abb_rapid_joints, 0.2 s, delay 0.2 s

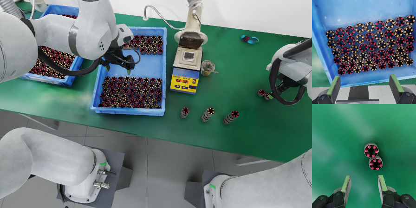R joints 9 16 -30 -132 13 145 -79, 486 -503 88, -1 -1 -100, 77 -63 -1, 55. L joints -7 -20 -2 -152 -1 132 -7, 395 241 204, 0 0 -100, 1 -100 0, 91. Camera -2 -3 831, 40 8 -91, 19 -98 0
T_ROB_R: MoveAbsJ [8.7,16.0,-29.6,-131.9,12.6,144.7,-79.2], vmax, fine, tool0;
T_ROB_R: g_MoveTo 54.7;
T_ROB_L: MoveAbsJ [-6.6,-20.0,-2.4,-151.8,-0.9,132.1,-6.8], vmax, fine, tool0;
T_ROB_L: g_MoveTo 90.8;

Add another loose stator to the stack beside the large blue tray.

T_ROB_R: MoveAbsJ [5.2,20.3,-27.0,-127.7,16.0,144.5,-86.3], vmax, fine, tool0;
T_ROB_L: g_MoveTo 90.5;
